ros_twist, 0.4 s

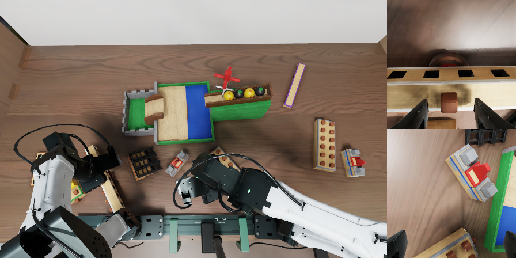R 151 30 144, 24 43 -87, 90 24 37, 77. L 159 366 71, -1 0 -100, -85 -53 1, 39. Camera 60 37 806, 34 2 -94, 0 -100 -2

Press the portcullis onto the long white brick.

right_twist: {linear: {x: 0.000, y: 0.000, z: 0.000}, angular: {x: 0.00, y: 0.00, z: 0.00}}
right_gripper: {position: 0.077}
left_twist: {linear: {x: 0.025, y: -0.027, z: 0.079}, angular: {x: 0.05, y: 0.08, z: 0.33}}
left_gripper: {position: 0.039}
